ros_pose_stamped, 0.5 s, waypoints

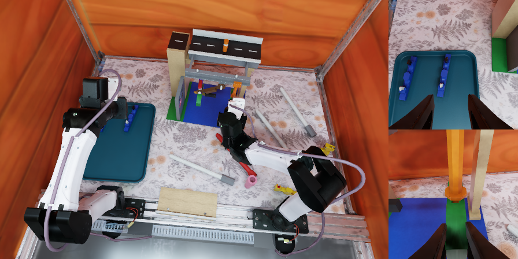R 390 -100 166, 96 -6 -26, -7 -100 -2, 18. L 308 305 253, 69 0 -72, 0 -100 0, 34. Camera -135 19 940, 47 2 -88, 8 -100 2
right_pose: {position: {x: 0.3905, y: -0.1002, z: 0.1664}, orientation: {x: 0.795, y: -0.031, z: 0.606, w: 0.013}}
right_gripper: {position: 0.0181}
left_pose: {position: {x: 0.3082, y: 0.3055, z: 0.2531}, orientation: {x: 0.928, y: 0.002, z: 0.373, w: 0.002}}
left_gripper: {position: 0.0338}

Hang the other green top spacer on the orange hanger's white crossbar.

right_pose: {position: {x: 0.3905, y: -0.1002, z: 0.1664}, orientation: {x: 0.796, y: -0.029, z: 0.605, w: 0.015}}
right_gripper: {position: 0.0499}
left_pose: {position: {x: 0.3083, y: 0.3054, z: 0.2527}, orientation: {x: 0.926, y: -0.003, z: 0.377, w: -0.003}}
left_gripper: {position: 0.0345}
